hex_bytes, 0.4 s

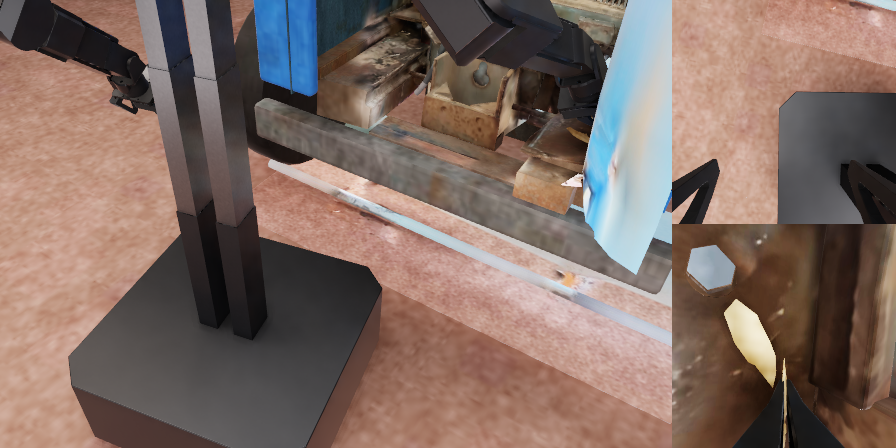R 503 609 1022, 51 85 13, 81 -43 -41, 2. L -438 739 1292, 14 92 36, 93 0 -37, 99. Base. Camera 561, 0 64 77, 100 0 0

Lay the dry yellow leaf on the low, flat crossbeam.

82682A7E77DE7E67EEFFF800800800800800800024800800800
